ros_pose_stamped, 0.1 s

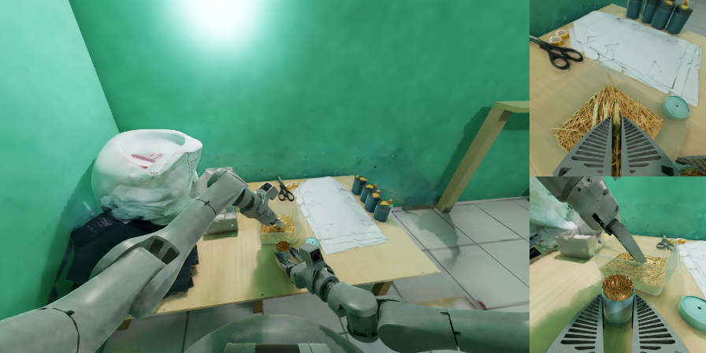R 533 -43 30, 79 42 -44, 47 -88 0, 48. L 661 -34 49, 36 -49 -80, -74 -67 7, 12. Base. Camera 37 27 678, 84 0 -54, 0 -100 0
right_pose: {position: {x: 0.5335, y: -0.0432, z: 0.0304}, orientation: {x: -0.824, y: -0.203, z: -0.513, w: 0.129}}
right_gripper: {position: 0.0484}
left_pose: {position: {x: 0.6614, y: -0.0337, z: 0.0490}, orientation: {x: 0.870, y: -0.375, z: 0.277, w: 0.160}}
left_gripper: {position: 0.0117}
base: {forward: 0.0000, left: 0.0000, turn_left: 0.000}

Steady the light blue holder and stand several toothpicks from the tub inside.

right_pose: {position: {x: 0.5336, y: -0.0432, z: 0.0305}, orientation: {x: -0.824, y: -0.203, z: -0.513, w: 0.129}}
right_gripper: {position: 0.0458}
left_pose: {position: {x: 0.6615, y: -0.0335, z: 0.0471}, orientation: {x: 0.870, y: -0.375, z: 0.277, w: 0.161}}
left_gripper: {position: 0.0124}
base: {forward: -0.0001, left: 0.0000, turn_left: 0.000}
